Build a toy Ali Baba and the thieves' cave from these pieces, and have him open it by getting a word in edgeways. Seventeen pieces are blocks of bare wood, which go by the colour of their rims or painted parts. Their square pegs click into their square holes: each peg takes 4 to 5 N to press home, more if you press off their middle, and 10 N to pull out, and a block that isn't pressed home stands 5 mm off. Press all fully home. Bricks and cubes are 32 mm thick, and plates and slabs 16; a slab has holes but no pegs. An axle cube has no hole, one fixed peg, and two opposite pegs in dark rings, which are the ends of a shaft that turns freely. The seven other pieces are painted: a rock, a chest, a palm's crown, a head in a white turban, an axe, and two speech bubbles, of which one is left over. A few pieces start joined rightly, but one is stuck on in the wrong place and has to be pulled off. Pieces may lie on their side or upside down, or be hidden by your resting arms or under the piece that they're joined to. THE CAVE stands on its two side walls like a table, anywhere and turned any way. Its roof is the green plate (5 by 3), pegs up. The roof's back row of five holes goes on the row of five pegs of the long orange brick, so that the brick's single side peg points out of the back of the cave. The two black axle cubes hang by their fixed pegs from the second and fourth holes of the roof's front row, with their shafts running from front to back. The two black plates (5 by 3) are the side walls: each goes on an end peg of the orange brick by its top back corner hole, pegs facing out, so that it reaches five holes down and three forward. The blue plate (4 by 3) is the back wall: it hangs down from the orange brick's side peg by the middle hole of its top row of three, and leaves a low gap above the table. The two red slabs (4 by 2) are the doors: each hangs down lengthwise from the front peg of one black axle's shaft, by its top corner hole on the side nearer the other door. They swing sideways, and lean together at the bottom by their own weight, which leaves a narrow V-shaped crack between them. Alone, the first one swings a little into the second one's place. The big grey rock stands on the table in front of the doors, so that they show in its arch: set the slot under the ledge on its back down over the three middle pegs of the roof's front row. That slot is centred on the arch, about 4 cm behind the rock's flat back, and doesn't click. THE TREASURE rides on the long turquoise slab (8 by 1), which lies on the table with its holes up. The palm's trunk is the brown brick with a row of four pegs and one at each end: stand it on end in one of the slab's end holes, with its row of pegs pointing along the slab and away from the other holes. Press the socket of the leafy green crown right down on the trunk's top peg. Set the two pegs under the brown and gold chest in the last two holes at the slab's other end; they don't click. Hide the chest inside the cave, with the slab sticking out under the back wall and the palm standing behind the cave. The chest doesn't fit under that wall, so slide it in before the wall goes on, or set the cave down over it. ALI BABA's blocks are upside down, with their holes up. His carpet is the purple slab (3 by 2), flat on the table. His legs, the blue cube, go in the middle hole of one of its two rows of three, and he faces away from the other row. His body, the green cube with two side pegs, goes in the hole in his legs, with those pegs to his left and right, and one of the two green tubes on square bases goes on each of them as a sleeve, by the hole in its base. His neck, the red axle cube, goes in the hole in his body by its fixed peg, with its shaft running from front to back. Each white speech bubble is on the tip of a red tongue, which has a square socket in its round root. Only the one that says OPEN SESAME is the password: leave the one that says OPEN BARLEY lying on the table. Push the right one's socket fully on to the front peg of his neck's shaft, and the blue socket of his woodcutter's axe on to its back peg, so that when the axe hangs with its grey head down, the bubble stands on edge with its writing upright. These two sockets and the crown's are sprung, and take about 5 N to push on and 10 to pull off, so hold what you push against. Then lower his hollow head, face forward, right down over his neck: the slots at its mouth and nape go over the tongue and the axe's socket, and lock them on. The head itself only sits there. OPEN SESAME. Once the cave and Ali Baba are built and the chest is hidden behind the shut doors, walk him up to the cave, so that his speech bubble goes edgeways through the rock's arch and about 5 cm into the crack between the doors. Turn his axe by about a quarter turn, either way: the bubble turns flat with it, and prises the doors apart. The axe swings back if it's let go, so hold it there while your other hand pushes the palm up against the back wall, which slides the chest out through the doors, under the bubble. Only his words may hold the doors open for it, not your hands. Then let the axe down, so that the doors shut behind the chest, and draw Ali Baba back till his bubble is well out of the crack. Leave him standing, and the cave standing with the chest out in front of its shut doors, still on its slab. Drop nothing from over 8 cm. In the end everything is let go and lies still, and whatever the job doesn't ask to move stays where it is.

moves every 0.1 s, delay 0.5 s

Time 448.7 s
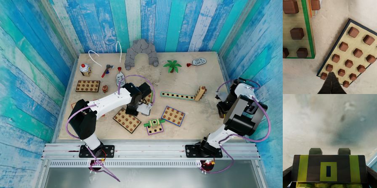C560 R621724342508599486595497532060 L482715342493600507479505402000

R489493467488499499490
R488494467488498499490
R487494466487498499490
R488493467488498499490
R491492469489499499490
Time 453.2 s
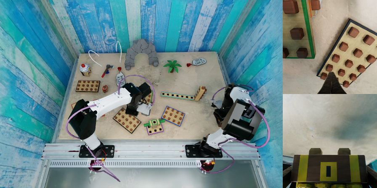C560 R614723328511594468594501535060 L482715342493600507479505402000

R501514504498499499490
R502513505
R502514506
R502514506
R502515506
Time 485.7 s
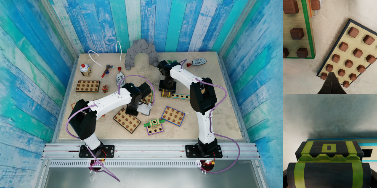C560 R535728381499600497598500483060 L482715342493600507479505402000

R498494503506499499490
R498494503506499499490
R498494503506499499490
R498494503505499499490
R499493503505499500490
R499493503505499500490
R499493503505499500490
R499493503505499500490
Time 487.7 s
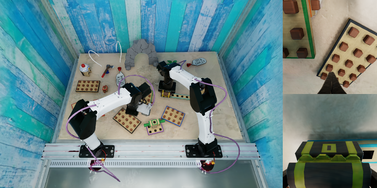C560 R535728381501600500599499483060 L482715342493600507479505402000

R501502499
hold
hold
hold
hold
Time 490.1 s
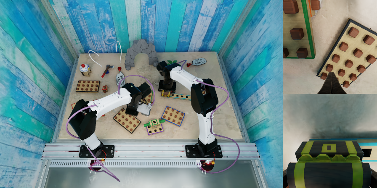C560 R535727381501600504599500484060 L482715342493600507479505402000

R501505501
R501505501
R501505501
R501506501
R501506501
R501505501
R501505501
R501504501
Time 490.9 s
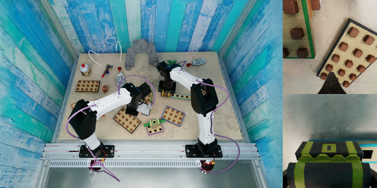C560 R535727381501600504599500484060 L482715342493600507479505402000

R501503501
R501504501
R501503501
R501503501
R501503501
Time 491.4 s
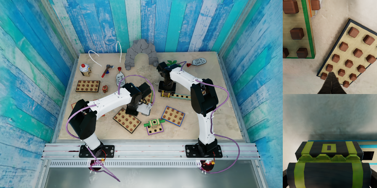C560 R535728381501600504599500484060 L482715342493600507479505402000

R501503501
R501503501
R500503501
R500503500
R499503500
R499503500
R499503499
R500503500
R500503500
R500503499
R499503499
R499503499
R499503499
R500503499
R500503499
R500503499
R499503499
R499505499
R499506499
R500507499
R500508499
R499507499
R499505499
R499505499
R500505499
R500505499
R499505499
R499505498
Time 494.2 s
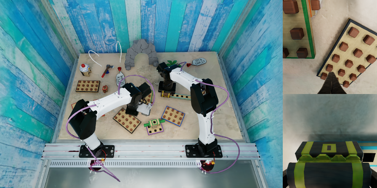C560 R535729381501600504599500485060 L482715342493600507479505402000

R499505499
R500505499
R500505499
R500505499
R499505499
R499505498
R499505499
R500505499
R500505499
R499505499
R499505499
R499505499
R499505499
R499505499
R500505499
R500505499
R500504499
R500505499
R500505499499500500525
R500505499499500500525
R500505499499500500522
R501505498
R501505497
R501504497
R501504498
R501503498
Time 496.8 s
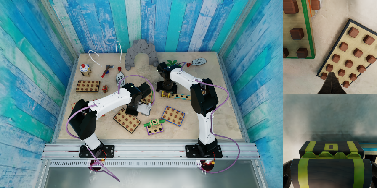C560 R535729381500600505599501485083 L482715342493600507479505402000

R501502498
R501502498
R501502498
R501502498
R501502499
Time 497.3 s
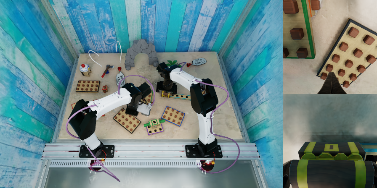C560 R534730381500600505599501485083 L482715342493600507479505402000

R501502499
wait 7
R501490499
R501479498
R500468498
R500457500
R500452505503498503500
R502450508505496504500
R505447516509493507500
R507441524514490510500
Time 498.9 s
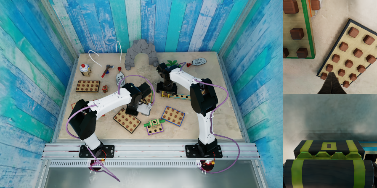C560 R535730380501600503599500485083 L482715342493600507479505402000

R508438532518487512500
R508437536522484513500
R507442540525483512460
R506446543527482511460
R501455535523486509475
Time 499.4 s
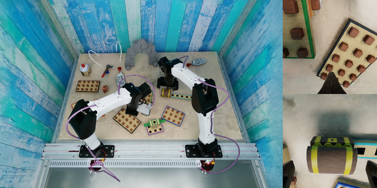C560 R536718385496600506599504489083 L482715342493600507479505402000

R501458538524485508495
R503457542527484507500
R508458549531483506500
R513460552533483505500
R513467549533483503500
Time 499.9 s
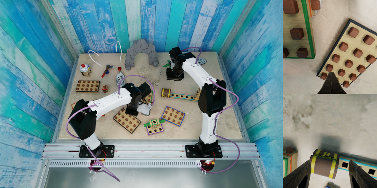C560 R542708397483596521599515507042 L482715342493600507479505402000

R511471544531483502500
R504470534526486502500
R502469531525488501500
R502473528523489501500
R503477525521491501500
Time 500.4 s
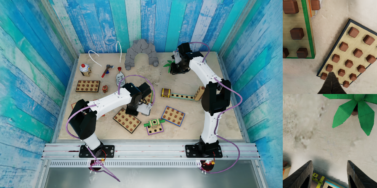C560 R548705409475590536596517524040 L482715342493600507479505402000

R504476524519493501500
R503476522518494501500
R501477519517494501500
R500481517515495501500
R499479515513496501500
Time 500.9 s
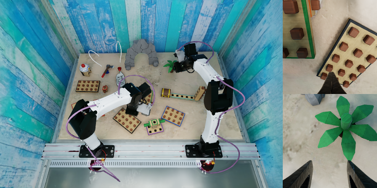C560 R552707418469582548591510540040 L482715342493600507479505402000

R499478515513496501500
R500481515513496501500
R501483514512497501500
R501483512510498501500
R499481512510498502500
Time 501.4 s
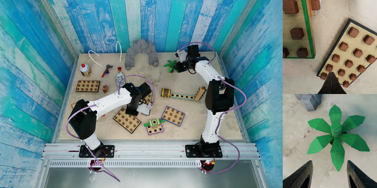C560 R555708422467577554589505546040 L482715342493600507479505402000

R497481510509498502500
R497482510508498502500
R498482509508499502500
R498482509508499502500
R498482509507499502500
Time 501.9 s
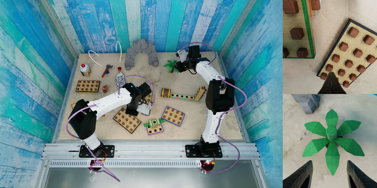C560 R556708423467575557588502548040 L482715342493600507479505402000

R498482509507499502500
R498482509507499502500
R498482509507499502500
R498482509507499502500
R498482509507499502500
R498483508507499502500
R498484507506500501500
R498486505505500501500
R499488504504500500500
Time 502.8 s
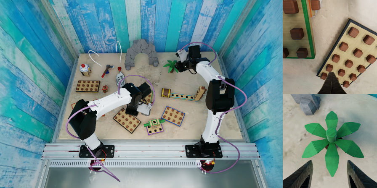C560 R556707424466575557587502549040 L482715342493600507479505402000

R499488503504500500500
R499489502503500500500
R499489502503500500500
R499489502503500500500
R499489502503500500500
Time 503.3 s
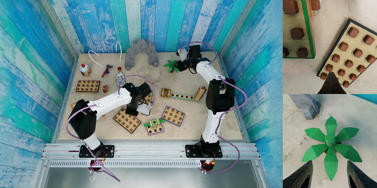C560 R555706425465572560587501550040 L482715342493600507479505402000

R499489502503500500500
R499489502503500500500
R499489502503500500500
R499489502503500500500
R496496507
R493502511
R492508516
R492515518
R492521514
R491526510497501500500
R490524509497501500500
R490518509
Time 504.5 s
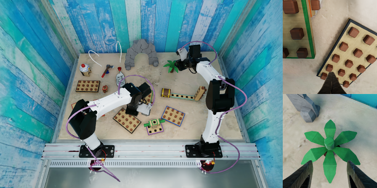C560 R555704427465570562587500550040 L482715342493600507479505402000

R491517509
R492518508
R493518507498502500500
R492520507497502500500
R492520507497502500500
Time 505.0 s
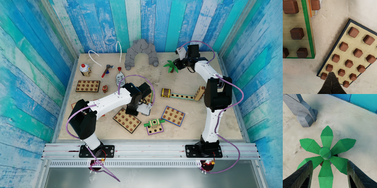C560 R554707431464569563587499550040 L482715342493600507479505402000

R492520507497502500500
R493520507497502499500
R494518505497502499500
R494516504497502499500
R495516502497502500500
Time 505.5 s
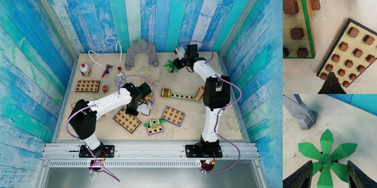C560 R553708433464569563586499551040 L482715342493600507479505402000

R495515502497503500500
R496516502497503499500
R496516502496503499500
R496516502496502499500
R496517502496502500500
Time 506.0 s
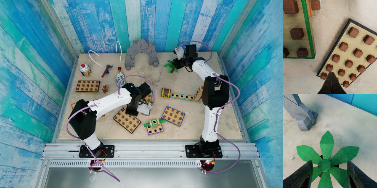C560 R552710434464568563586499551040 L482715342493600507479505402000

R496518500496502500500
R496520500495503499500
R496520500495503499500
R496520500495503499500
R496519500495502499500
R496519500496502499500
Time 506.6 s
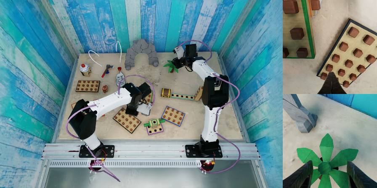C560 R552709435463568564586498551040 L482715342493600507479505402000

R496519499496502499500
R496519499495502499500
R496519499495502499500
R496519500496502499500
R496519499495502499500
R497519499495503499500
R497519500495503499500
R497519500496503499500
R496519499495502499500
R496519499495502500500
R496519499495502499500
R496519499495502499500
R497520500495503499500
R497519500495503499500
R497519499495503499500
R496519499495502499500
R496519499495502499500
R496519499496502499500
R496520499495502499500
R497520499495503499500
R496519499496502499500
R497519499495502499500
R496520499495502499500
R497520499495503499500
R497520500495503499500
R497519499495503499500
R496519499495502499500
R496519499495502499500
R496519499495502499500
R496519499495502499500
R496519499496502499500
R497518499496502500500
R499514499496503500500
R499514499496503500500
R499514499497502499500
R499514499497502499500
R499514499497502499500
R499514499497502499500
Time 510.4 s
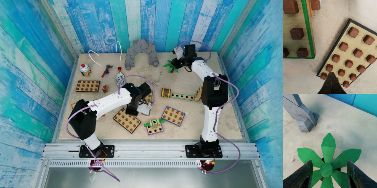C560 R551710435463568563586499551040 L482715342493600507479505402000

R499514499497502499500
R499514499497502499500
R499513499497502499500
R500510499
R500505499
R501502500
R500502499
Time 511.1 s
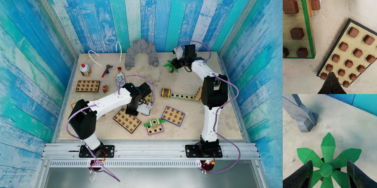C560 R551711435464569563586499551040 L482715342493600507479505402000

R500502499
R500502499
R500502499
R500502499
R500502499
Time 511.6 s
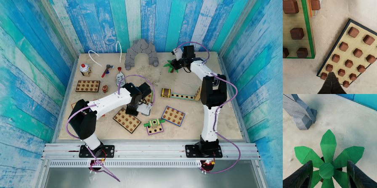C560 R551713435465570562587499549040 L482715342493600507479505402000

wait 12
R500501499499500500460
R500501500499500500460
R500501500499500500484
R500501499500500500486
R500501499500500500486
R500501500500500500486
hold
hold
hold
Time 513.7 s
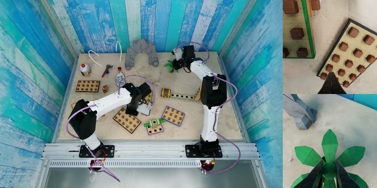C560 R551713435465570562587499549015 L482715342493600507479505402000

hold
R500491499 L507496503500499497540
R500481499 L514492506501498493540
R501469499 L525489511501495488540
R501457499 L536486516502493483521
R502445498502501501490 L545487520501492478514
R504439494503502501490 L550491523501491476500
R505447492503502501490 L542494520500492480500
R507438488504503501490 L542494520500493480500
R509427487507504501490 L543492521500493479500
R508431490508503501490 L536492518500494482500
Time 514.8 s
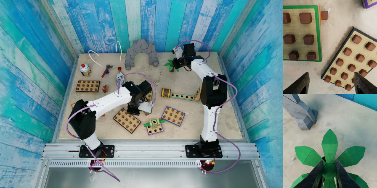C560 R551710435465571561587500549015 L487712344501600508482508402057

R509427490509504501490 L537492519501495482500
R511428487508505501490 L539490520501495481500
R514426482507506501490 L544489523501495478500
R515422478507506501490 L547488525500495476500
R513432482507505501490 L538488521500496481500
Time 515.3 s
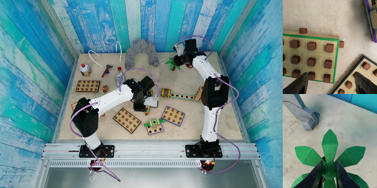C560 R552701432467573559588502547015 L498711349519598508491510401059

R511446487507504501490 L529489517501497485500
R514450483506505501490 L531487517501497484500
R517446478505506501490 L536486520501497481500
R520434472506508501490 L542485524501497477500
R517436476508506501490 L536486521501498481500
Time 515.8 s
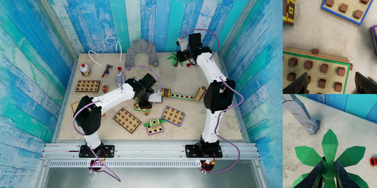C560 R553686428470571563590500543015 L508710354534594509498510401059

R518435473508507501490 L538483522501498479500
R521439470507508501490 L540480522501499478500
R524438465506510500490 L545478525501499475500
R521445472507508500490 L537480521501499480500
R523444469507509500490 L537479521501500479500
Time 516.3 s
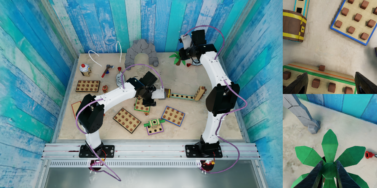C560 R556675422473571565592500539015 L516709358547587510503509400059

R525447465507510501490 L538476521501500477500
R528446460506511501490 L542475523502501475500
R524452467507509501490 L534477520502501479500
R524457463506510500490 L535475519502502479500
R524463460504511500490 L536472519502503477500
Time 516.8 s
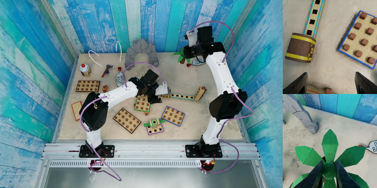C560 R559665415477570567594500533015 L524708362560580509506507400059

R527466454503512500490 L540471521502503475500
R524471462503510500490 L532475517503503479500
R526475460503511500490 L531474516503503480500
R527481457502513500490 L531472515503504479500
R529484450502515500490 L534471516503505478500
